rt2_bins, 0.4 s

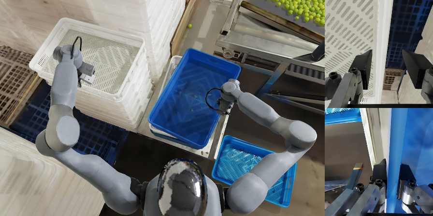R 519 -257 274, 12 -6 -99, 44 90 0, 10. L 543 526 568, 12 27 -95, -96 28 -4, 43. Camera 4 0 1534, 38 9 -92, 3 -100 -8

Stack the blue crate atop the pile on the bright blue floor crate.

0 127 127 128 128 128 128 255 128 128 128 128 128 128 141
